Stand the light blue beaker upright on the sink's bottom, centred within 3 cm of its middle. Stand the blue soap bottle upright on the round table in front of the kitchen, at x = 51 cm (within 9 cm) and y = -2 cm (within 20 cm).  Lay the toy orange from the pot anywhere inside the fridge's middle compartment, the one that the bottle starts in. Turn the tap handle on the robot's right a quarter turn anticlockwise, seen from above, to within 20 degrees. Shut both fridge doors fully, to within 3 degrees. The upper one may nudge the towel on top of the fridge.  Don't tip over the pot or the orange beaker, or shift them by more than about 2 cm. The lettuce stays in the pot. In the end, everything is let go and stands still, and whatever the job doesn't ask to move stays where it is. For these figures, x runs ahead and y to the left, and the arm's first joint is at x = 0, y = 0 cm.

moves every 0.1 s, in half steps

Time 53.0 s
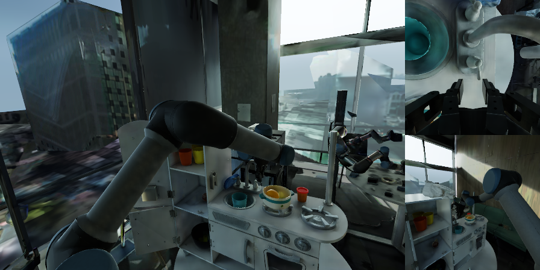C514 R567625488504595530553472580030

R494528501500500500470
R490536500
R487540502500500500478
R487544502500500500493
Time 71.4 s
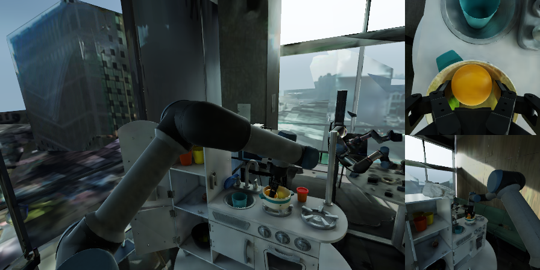C514 R571632458482598509540499592062

R496512499
R496512499
R496508499
R496508499
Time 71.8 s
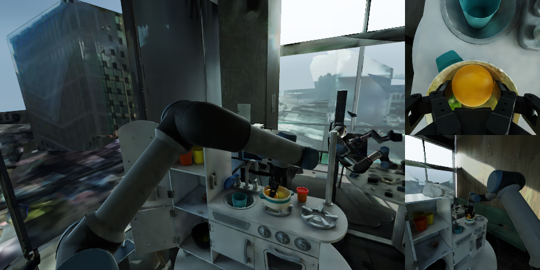C514 R571633458482598509540499592062

R496508499
R496506499
R496506499
R496506499
R496506499
R496506499
R496506499
R496506499
R496506499
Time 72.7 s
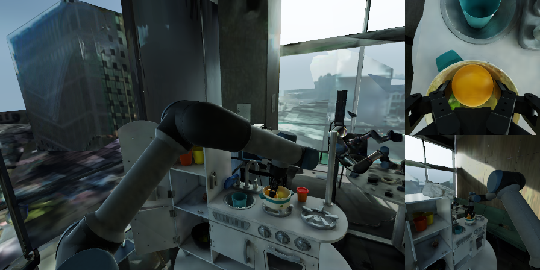C514 R571633458482598509540499592062

R496506499498500502460
R496506499498500502460
R496506499500500502460
R496506499
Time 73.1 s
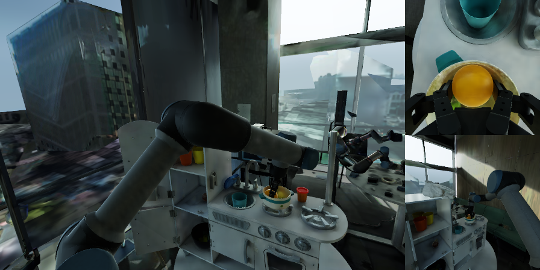C514 R571633458482598508540500592055

R496506499500500502460
R496502499500500502460
R496502499500500502460
R500500500
hold
